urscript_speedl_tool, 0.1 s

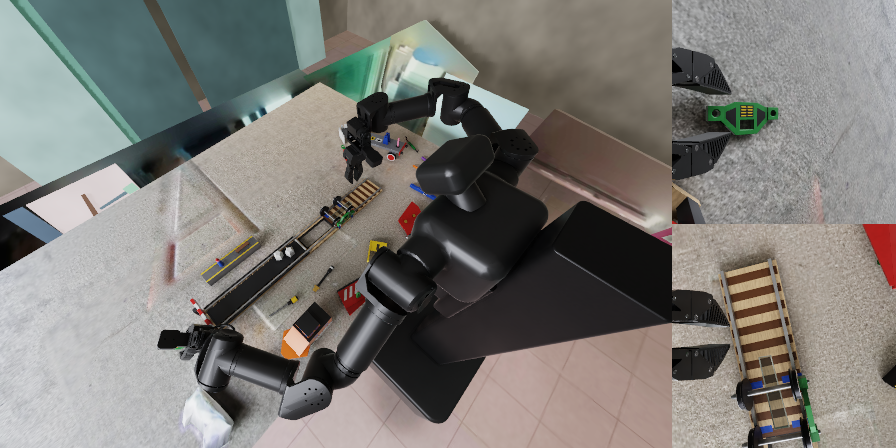R 69 876 767, 0 100 0, -84 0 -54, 21. L -519 975 117, -64 77 -1, -2 0 100, 45. Camera 996, -1 85 52, 100 1 0

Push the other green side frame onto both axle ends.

speedl(in_tool([0.000, 0.000, 0.000, 0.00, 0.00, 0.00]), a=5) # right
rq_move(202) # right
speedl(in_tool([-0.004, -0.005, 0.004, 0.00, 0.00, 0.00]), a=5) # left
rq_move(162) # left
